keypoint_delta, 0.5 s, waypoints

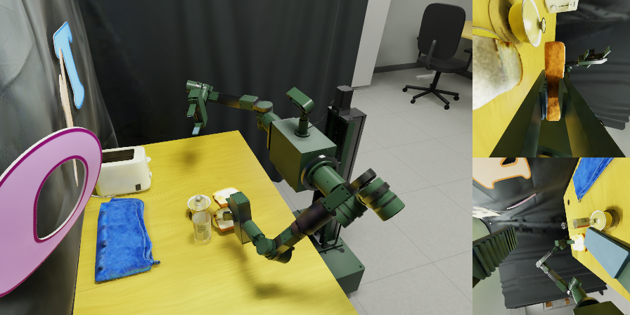R -177 630 1168, -10 11 -99, 14 99 10, 86. L -23 787 866, -36 23 91, -11 -97 20, 11. Base. Head 0 32. Camera 922, 0 56 83, 100 0 0

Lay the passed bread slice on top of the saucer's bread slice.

R500500500499496499500505500 L491555490518518502516508501 B500500501 E500500
